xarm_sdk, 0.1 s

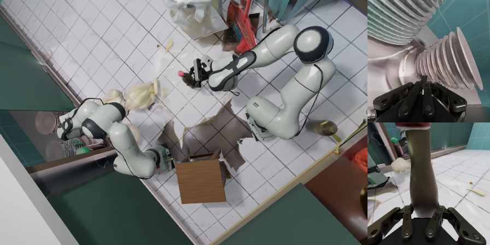R 387 -47 138, 19 84 -51, 96 -25 -7, 60. L 467 888 188, 18 81 -55, 60 35 72, 4. Camera 71 -240 1289, 6 27 -96, -35 -90 -27
right.set_servo_cartesian([386.6, -47.0, 137.5, -172.7, -59.3, 68.9])
right.set_gripper_position(579)
left.set_servo_cartesian([466.6, 887.7, 188.5, 127.5, -25.2, 149.5])
left.set_gripper_position(35)

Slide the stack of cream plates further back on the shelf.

right.set_servo_cartesian([409.3, -56.1, 138.4, -179.4, -60.1, 72.7])
right.set_gripper_position(201)
left.set_servo_cartesian([464.5, 887.8, 187.0, 127.1, -25.4, 150.2])
left.set_gripper_position(40)
